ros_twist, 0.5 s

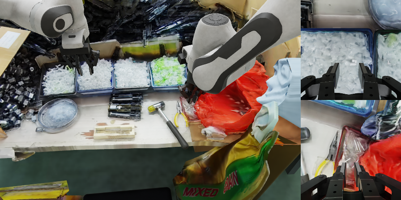R 490 -203 72, 9 6 -99, 25 -97 -3, 14. L 648 185 106, -1 0 -100, 0 100 0, 30. Camera -124 -13 727, 69 -4 -72, -8 -100 -2

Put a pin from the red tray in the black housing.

right_twist: {linear: {x: -0.003, y: -0.002, z: -0.001}, angular: {x: 0.00, y: -0.10, z: 0.72}}
right_gripper: {position: 0.008}
left_twist: {linear: {x: 0.000, y: 0.000, z: 0.000}, angular: {x: 0.00, y: 0.00, z: 0.00}}
left_gripper: {position: 0.030}
